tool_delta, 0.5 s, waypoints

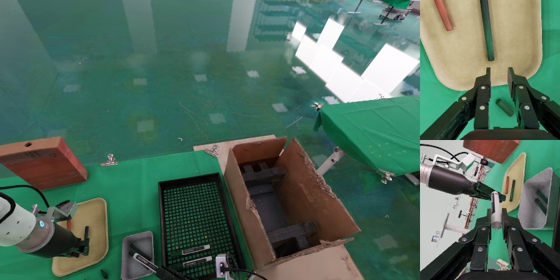R -84 626 59, -89 14 43, 28 92 28, 13. L -363 724 119, -1 100 2, 98 1 21, 22. Camera 778, 6 75 65, 100 -7 0

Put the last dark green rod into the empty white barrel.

R500500500500500500487 L521485500500501488500
